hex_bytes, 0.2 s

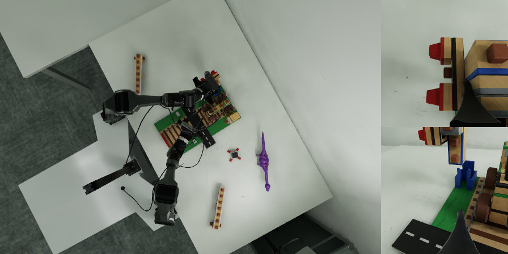R 36 1242 102, 49 28 82, 84 10 -54, 47. L 99 1152 240, 47 80 38, 59 4 -81, 31. Camera 1331, 0 100 4, 100 0 0

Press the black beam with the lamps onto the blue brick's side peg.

80080080080080080084E7FF7F77FF7FF7EE813FFF
